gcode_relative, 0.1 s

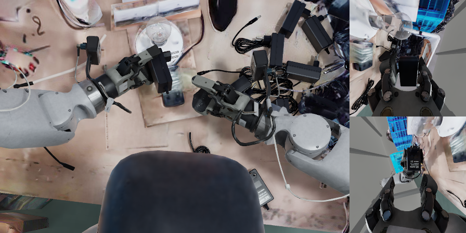R 386 -21 222, 39 90 -18, -23 -10 -97, 69. L 454 75 177, 65 -73 -20, 26 -4 96, 53. Camera 142 0 1280, 17 2 -99, 10 -100 0

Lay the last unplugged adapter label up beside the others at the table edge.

T1 G91 G1 X0.2 Y3.6 Z-1.9 A0.0 B0.0 C0.0 S70.3
T2 G91 G1 X0.5 Y0.5 Z1.3 A-1.3 B-0.4 C0.2 S11.4
